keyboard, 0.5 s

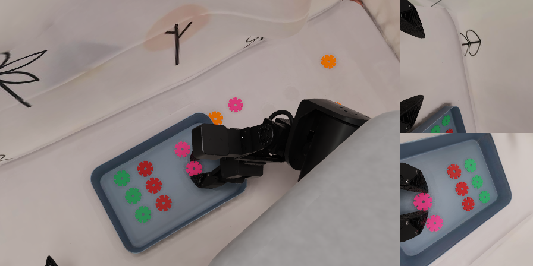R -9 860 148, -57 82 -3, -5 0 100, 30. L -299 783 -18, -13 58 80, 99 0 16, 92. Camera 880, 0 97 25, 100 0 0

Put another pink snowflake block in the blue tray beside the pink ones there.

R> d1 f2 w1 z15
